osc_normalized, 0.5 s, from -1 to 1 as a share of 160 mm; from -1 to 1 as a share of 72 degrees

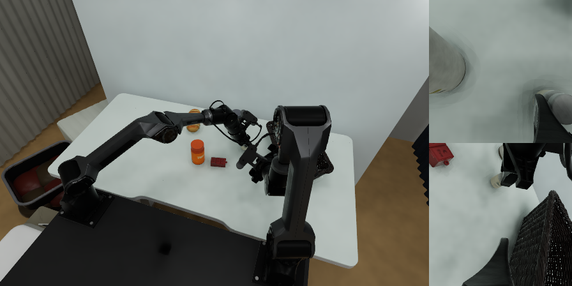R 344 -188 144, 84 21 -50, 54 -41 73, 79. L 498 -89 44, 40 -31 -86, -61 -79 0, 27. Camera -296 -210 846, 67 22 -72, 31 -95 1

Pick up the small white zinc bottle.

[0.000, 0.000, 0.000, 0.000, 0.000, 0.000, -0.61, -0.001, 0.005, 0.016, 0.000, 0.001, 0.002, 0.65]
